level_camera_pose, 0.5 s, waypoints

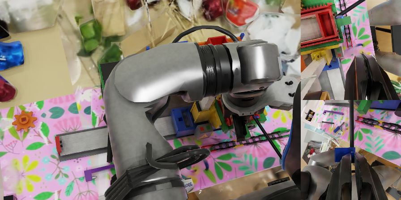R 341 611 188, -86 48 15, 47 64 61, 4. L 209 541 236, 25 97 -5, 5 -7 -100, 0. Camera 715, 9 89 45, 100 -10 0
R585653297414548515547564561004 L552635309525597495505493400000

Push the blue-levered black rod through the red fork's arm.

R585653295413545518548573548000 L556637316513599504504504400000
